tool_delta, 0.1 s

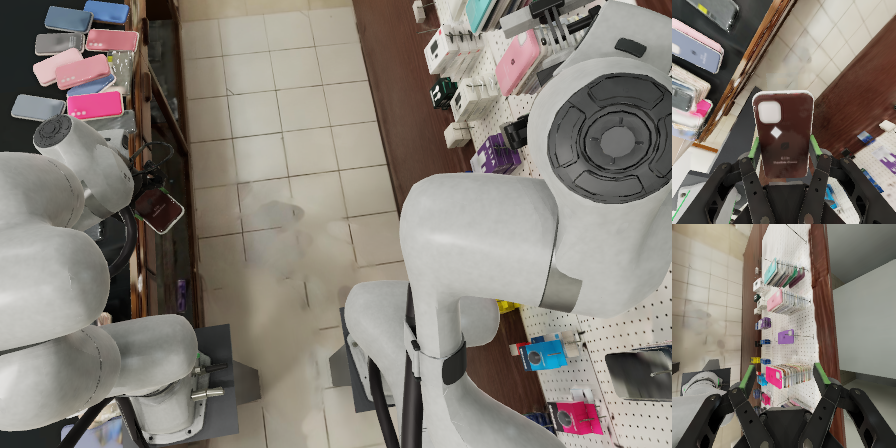R 314 461 314, 42 72 55, 80 -58 15, 91. L -346 1045 398, 18 98 2, 64 -13 76, 75. Camera 1423, 7 94 32, 100 -8 0

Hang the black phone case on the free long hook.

R500500500500500500500 L459583456483491538460
